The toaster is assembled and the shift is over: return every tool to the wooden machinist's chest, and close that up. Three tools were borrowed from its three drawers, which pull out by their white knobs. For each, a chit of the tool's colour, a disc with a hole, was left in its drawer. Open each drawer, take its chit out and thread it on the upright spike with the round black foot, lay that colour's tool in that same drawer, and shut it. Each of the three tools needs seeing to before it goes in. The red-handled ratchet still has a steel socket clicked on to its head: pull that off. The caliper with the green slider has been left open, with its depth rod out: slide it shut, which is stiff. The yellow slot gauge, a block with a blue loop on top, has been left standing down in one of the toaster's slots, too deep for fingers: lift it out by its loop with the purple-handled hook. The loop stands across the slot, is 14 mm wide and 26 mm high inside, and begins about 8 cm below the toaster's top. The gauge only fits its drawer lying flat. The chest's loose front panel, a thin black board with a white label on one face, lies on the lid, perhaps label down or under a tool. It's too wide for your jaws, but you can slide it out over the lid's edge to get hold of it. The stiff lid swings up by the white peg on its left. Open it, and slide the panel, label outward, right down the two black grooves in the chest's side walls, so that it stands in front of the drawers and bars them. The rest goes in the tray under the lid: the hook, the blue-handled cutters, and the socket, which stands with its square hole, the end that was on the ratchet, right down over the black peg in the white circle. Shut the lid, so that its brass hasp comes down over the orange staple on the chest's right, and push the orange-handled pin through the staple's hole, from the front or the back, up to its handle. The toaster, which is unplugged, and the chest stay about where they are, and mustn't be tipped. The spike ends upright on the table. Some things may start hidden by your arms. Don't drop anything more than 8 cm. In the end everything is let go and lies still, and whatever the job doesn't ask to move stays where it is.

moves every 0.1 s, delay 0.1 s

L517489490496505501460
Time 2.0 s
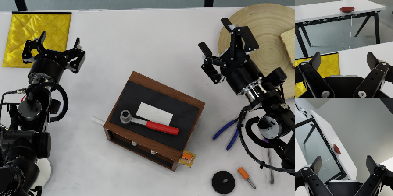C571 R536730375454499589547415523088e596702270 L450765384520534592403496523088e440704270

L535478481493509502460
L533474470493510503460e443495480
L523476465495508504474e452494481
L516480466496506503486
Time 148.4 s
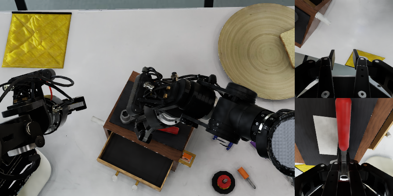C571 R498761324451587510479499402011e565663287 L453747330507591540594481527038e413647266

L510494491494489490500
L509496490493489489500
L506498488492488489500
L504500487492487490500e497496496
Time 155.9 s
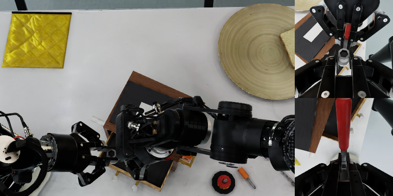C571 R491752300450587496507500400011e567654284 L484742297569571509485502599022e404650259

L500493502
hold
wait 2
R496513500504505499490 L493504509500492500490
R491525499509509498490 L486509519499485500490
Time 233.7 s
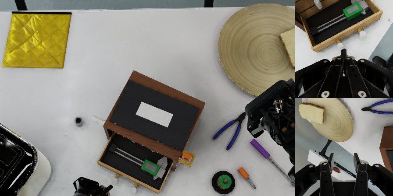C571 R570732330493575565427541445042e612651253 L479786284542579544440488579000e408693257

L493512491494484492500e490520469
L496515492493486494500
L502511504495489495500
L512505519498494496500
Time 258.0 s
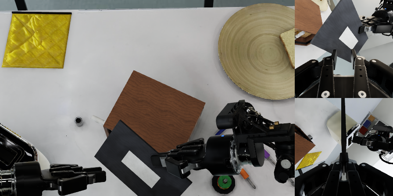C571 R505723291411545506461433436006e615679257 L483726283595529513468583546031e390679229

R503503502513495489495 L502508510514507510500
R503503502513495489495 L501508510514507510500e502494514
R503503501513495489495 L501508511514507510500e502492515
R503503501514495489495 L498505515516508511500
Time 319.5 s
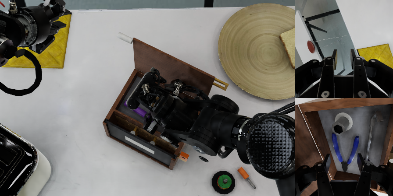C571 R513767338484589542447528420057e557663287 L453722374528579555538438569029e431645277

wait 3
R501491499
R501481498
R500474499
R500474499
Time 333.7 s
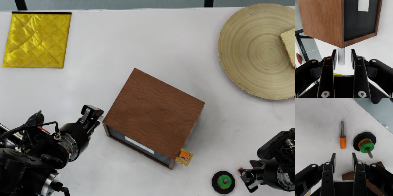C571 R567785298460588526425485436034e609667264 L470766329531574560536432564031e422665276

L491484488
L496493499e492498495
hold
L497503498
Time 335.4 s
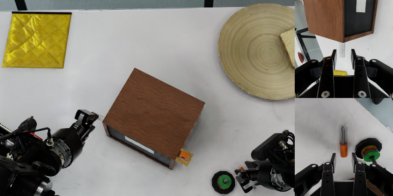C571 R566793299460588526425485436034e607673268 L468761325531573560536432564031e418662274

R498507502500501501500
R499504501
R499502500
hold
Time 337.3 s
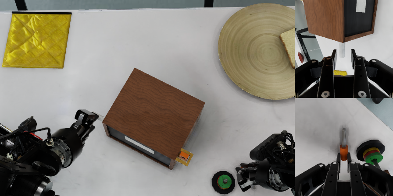C571 R565794299460588526425484436015e606674268 L467761325532574560534432565031e417661273

R501477503 L472483520501492495500
R499480505501505504490 L473483523502493496500
R497482505500508508490 L475482525502493496500
R497484505500508508490 L476483525502494496500e486495488
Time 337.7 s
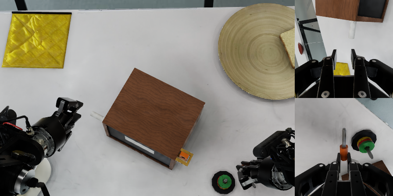C571 R563786300456585528422479441015e609670265 L456756333531571564523430567031e412658268

R495486507501508508490 L477482524502494495500e487495488
R492487508501509509490 L471484523501493496500
R493489506500508508490 L474483522501494496500
R490487508500509510490 L486487514501497498500
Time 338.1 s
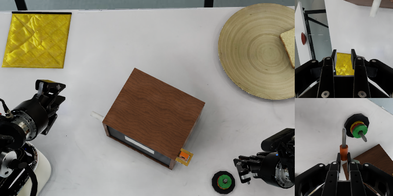C571 R560780303450580534419470450015e611669262 L447749342530568567513428568031e408656265

R487484511500511513490 L495495505
R486484511499512513490 L500498501
R487484511499512513490
R486484511500511513490
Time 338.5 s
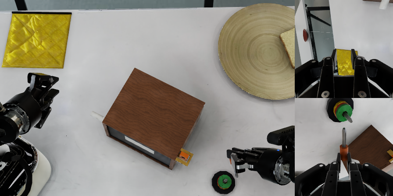C571 R552773308442569542419453465015e613670260 L446748343530568567512428568031e407655264

R487484511500511513490
R486484511499511514490
R487484511499511514490
R487484511499510513490
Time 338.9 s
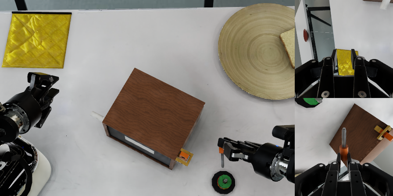C571 R545766313437557552425437478015e614672259 L446748343530568567512427568031e407655264

R486484510499510514490
R486484510499510514490
R486486509498510514490
R486487509499510514490
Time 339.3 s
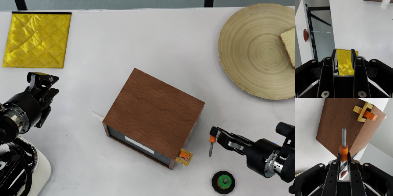C571 R540759318435547560436424489015e614674259 L446748343530568567512427568031e407655264

R486489507499510514490
R486494503497510514490
R486497501497510514490
R490503497498506510490
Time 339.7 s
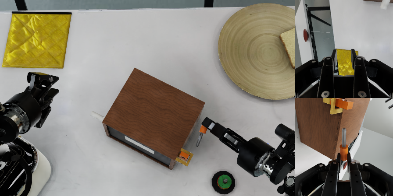C571 R534754322437535569452412500015e614679259 L446748343530568567512427568031e407655264

R493508494498503506490
R497508496499503503490e501515494
R497507496499502503490e502514493
R499508496499502503490
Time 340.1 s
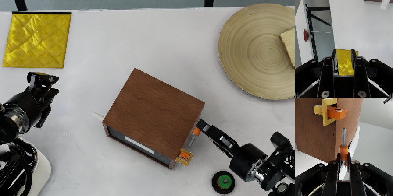C571 R531755321438531572460409504015e613685259 L446748343530568567512427568031e407655264

R498507497499502503490
R497506497499502502490
R498504498
R499502499e502506494
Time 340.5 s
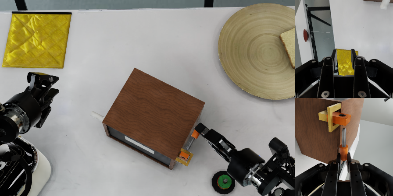C571 R531758319439530573463407507015e613689258 L446748343530568567512427568031e407655264

Re502505493
R502502499
R502501500
hold
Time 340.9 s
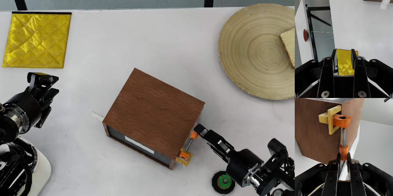C571 R530758319439530573463407507015e613691256 L446748343530568567512427568031e407655264

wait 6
R500500498
R499500497
R498501496500499500490
R498501496
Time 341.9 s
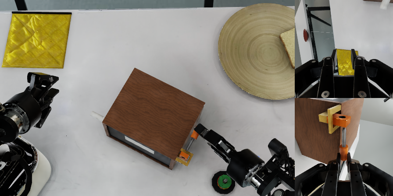C571 R530758319439529573463407506015e614690256 L446748343530568567512427568031e407655264

R498501495
R497501493e503505492
R497502493e503506491
R497503492
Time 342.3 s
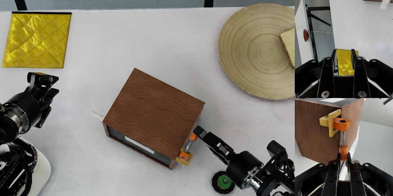C571 R530758318439529573462407505015e614691255 L446748343530568567512427568031e407655264

R497502493
R496501495
R497500497
R497500497
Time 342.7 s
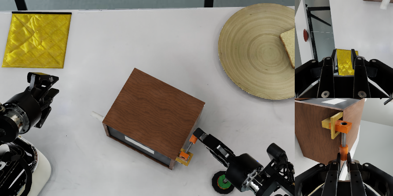C571 R530758317439530573462408506015e614692254 L446748343530568567512427568031e407655264

R497500497
R497500497
R498500498
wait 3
R497500495
R494500491
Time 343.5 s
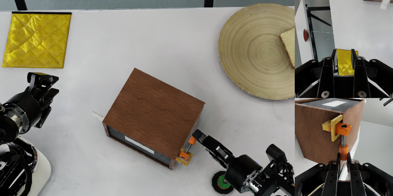C571 R529758316439530573463407506015e614692254 L446748343530568567512427568031e407655264

R494501492
R496501494
R495501493
R495500492e502505492
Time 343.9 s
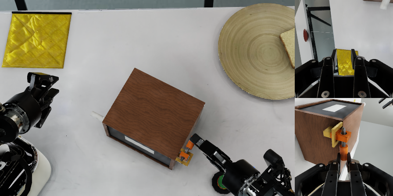C571 R527759313439529573463407506015e614693253 L446748343530568567512427568031e407655264

R497500494e502505492
R497501494
R497500494
R497500495
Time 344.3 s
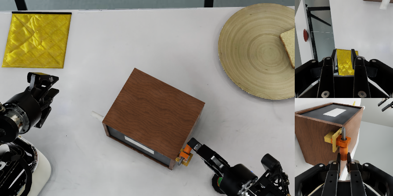C571 R526759310439530573463407506015e615695252 L446748343530568567512427568031e407655264

R498500497
R498500498
R498500498
R498500498
R498500498
hold
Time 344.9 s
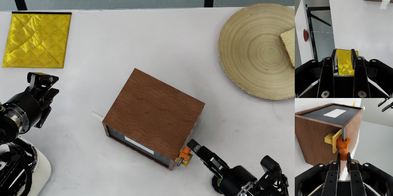C571 R526759310439530573463407506015e615695251 L446748343530568567512427568031e407655264

hold
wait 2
R500500500500500500514
R500500500500500500514
R500500500499500500511
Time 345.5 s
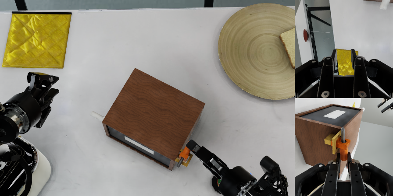C571 R525758309438529573463407506025e615695251 L446748343530568567512427568031e407655264

R503502502
R503501502
R503501502
R503500502
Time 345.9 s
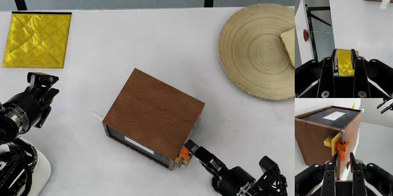C571 R525759309438530573463407507027e615695252 L446748343530568567512427568031e407655264

R501500501
hold
R505497498
R511495495
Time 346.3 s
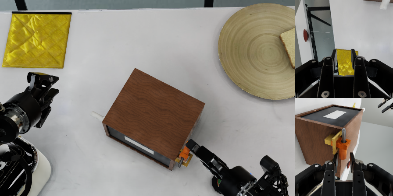C571 R526759309438530573463407507027e615694251 L446748343530568567512427568031e407655264

R515495494
R515496492
R518486490
R522476488e514473476
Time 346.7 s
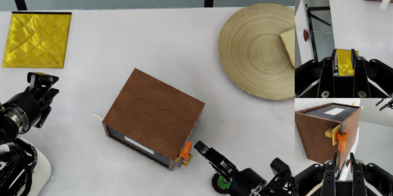C571 R531755307438530573463407507027e618689247 L446748343530568567512427568031e407655264

R525472489e513468473
R526473489
R516484494
R507495499
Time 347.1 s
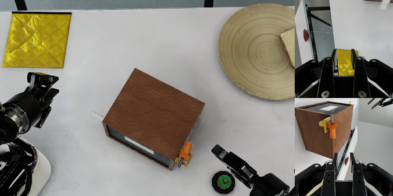C571 R539745303438530572463407507027e622678239 L446748343530568567512427568031e407655264

hold
hold
hold
hold
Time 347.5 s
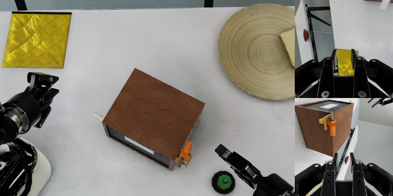C571 R540744303438530573463407507027e622676238 L446748343530568567512427568031e407655264

hold
hold
hold
hold
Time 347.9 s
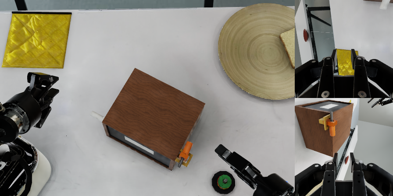C571 R540744303438530573463407507027e622676238 L446748343530568567512427568031e407655264

hold
hold
hold
hold
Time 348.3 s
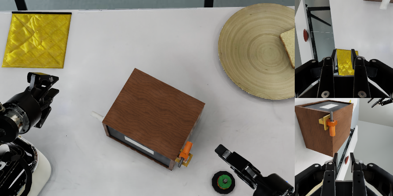C571 R540744303438530573463407507027e622676238 L446748343530568567512427568031e407655264

hold
hold
hold
hold
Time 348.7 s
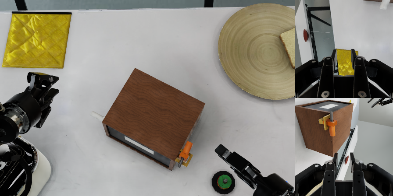C571 R540744303438530573463407507027e622676238 L446748343530568567512427568031e407655264

done
